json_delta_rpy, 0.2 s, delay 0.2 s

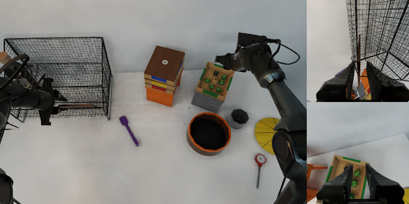R 521 -298 185, 55 -11 -83, -23 -97 -3, 27. L 391 300 171, 35 -28 -89, 93 -4 38, 23. Camera 25 15 792, 50 -3 -87, -5 -100 0

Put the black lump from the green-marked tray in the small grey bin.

{"right": {"position": {"x": 2.5, "y": 5.0, "z": -19.2}, "rotation": {"roll": 0.4, "pitch": 1.2, "yaw": 2.2}}}
